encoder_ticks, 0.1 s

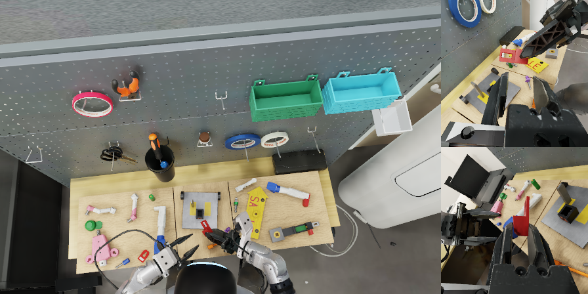R joints -1 -18 15 -26 52 51 20, 197 25 204, 33 89 -30, 56 -44 -70, 17. L joints 31 48 -15 -30 -6 -16 -18, 168 72 206, 64 -73 -25, -77 -58 -26, 32. Camera 75 -10 1257, 36 2 -93, 8 -100 1
2042,1846,2223,1757,2640,2630,2280,17,2395,2597,1879,1711,1980,1862,1844,32

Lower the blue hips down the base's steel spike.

2042,1846,2223,1757,2640,2630,2280,0,2370,2664,1919,1733,1985,1853,1803,34
